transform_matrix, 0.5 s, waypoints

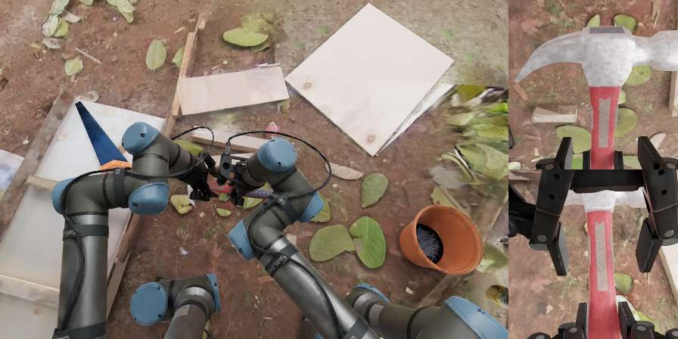R 370 108 315, -4 42 -91, 100 9 0, 29. L 366 155 332, 5 -42 -91, 100 10 1, 59. Camera 124 -15 1135, 37 8 -93, 20 -98 0
right matrix: -0.083 0.996 -0.037 0.370 0.904 0.091 0.417 0.108 0.419 0.001 -0.908 0.315; gripper: 0.029
left matrix: -0.084 0.995 0.047 0.366 0.902 0.096 -0.420 0.155 -0.423 0.007 -0.906 0.332; gripper: 0.059

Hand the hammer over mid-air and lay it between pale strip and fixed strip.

right matrix: -0.084 0.996 -0.038 0.370 0.904 0.092 0.417 0.108 0.419 0.001 -0.908 0.315; gripper: 0.000
left matrix: -0.085 0.995 0.048 0.366 0.902 0.097 -0.421 0.150 -0.423 0.008 -0.906 0.322
